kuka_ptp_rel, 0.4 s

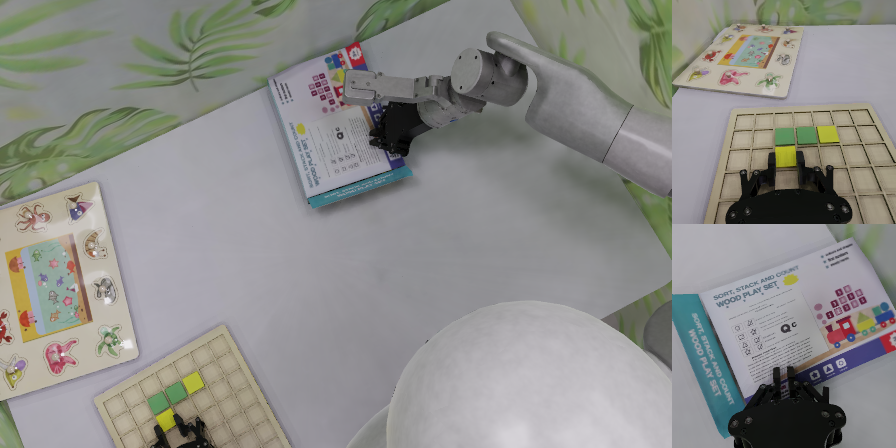R joints 39 47 -57 -86 24 39 41, 472 -155 51, 25 45 -86, 89 -45 2, 8. L joints 34 66 53 -109 -35 -40 53, 210 315 21, 89 7 -45, 8 -100 0, 24. Camera 120 92 1124, 23 -11 -97, -44 -90 0

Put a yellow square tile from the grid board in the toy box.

R: GRIP(9.8)
L: PTP_REL {A1 0.58, A2 1.63, A3 -0.11, A4 -1.89, A5 0.00, A6 0.09, A7 1.09}
L: GRIP(15.0)
